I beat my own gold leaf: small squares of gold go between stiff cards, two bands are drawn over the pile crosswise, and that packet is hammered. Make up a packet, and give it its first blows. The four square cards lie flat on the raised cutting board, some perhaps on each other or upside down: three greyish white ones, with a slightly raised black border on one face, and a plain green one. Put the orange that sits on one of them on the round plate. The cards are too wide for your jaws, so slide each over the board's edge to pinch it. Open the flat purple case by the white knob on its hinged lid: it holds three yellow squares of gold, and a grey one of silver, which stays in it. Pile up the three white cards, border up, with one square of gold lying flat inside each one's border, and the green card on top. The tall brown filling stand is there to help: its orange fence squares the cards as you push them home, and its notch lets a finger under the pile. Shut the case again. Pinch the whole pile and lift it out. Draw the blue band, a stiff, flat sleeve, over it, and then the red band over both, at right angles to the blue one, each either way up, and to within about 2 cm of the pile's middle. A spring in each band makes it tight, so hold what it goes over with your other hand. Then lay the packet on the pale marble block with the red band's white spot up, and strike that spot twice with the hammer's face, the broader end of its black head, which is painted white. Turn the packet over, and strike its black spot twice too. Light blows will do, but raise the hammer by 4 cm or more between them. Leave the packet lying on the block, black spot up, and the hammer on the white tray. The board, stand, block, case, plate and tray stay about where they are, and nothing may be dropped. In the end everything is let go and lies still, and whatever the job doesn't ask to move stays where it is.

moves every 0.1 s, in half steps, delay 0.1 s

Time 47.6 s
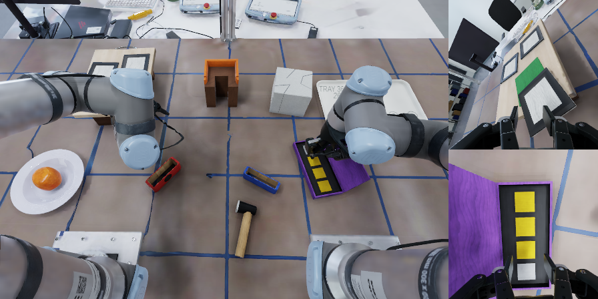C560 R576665339500600500402500481046 L421640367454548575569572496036

L502498492502502506500
L500498494
L500498496
hold
hold
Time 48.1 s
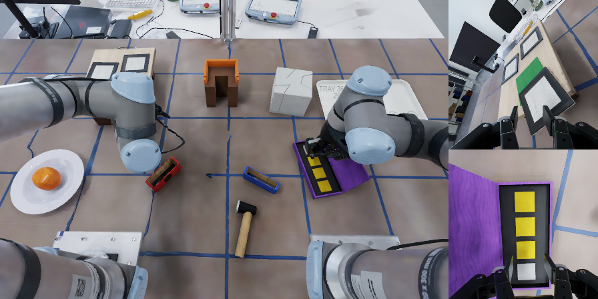C560 R576665339500600500402500481046 L421640367453546576567574496036

hold
hold
L500500498502504504500
L500504498504506508500
L502510494505512520500
L502514490509518530500
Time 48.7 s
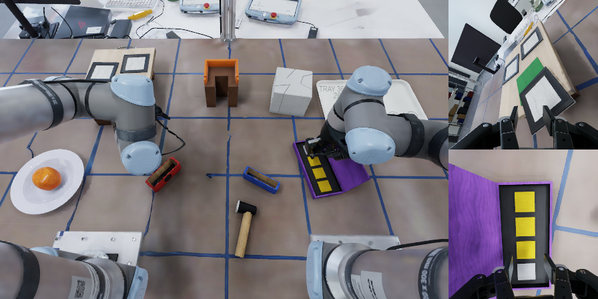C560 R576665339500600500402500481046 L421640366453544577565576496036

L502520486511522540500
L503522482512526548500
L503524480514528552500
L503524480514530554500
L505526482514530554500
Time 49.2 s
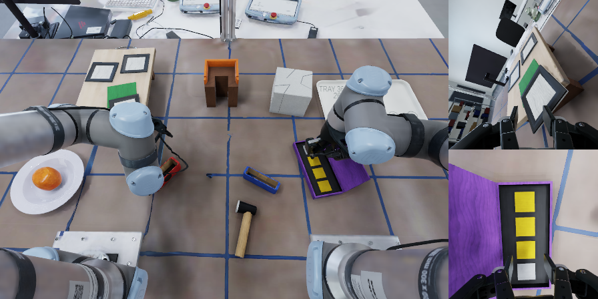C560 R576665339500600500402500481046 L422643364455530584548588494036

L503526484514530554500
L502528488514528552500
L500532494514528552500
L500532500512526548500
L498532506513524546500
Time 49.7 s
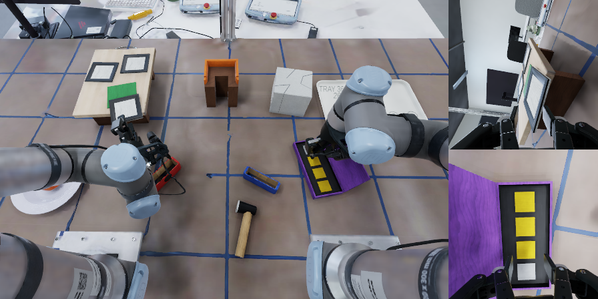C560 R576665339500600500402500481046 L422647363463512592521598495036

L496528514511518538500
L493522520509514530500
L493516526505510520500
L491510532502506512500
L491508532500504506500
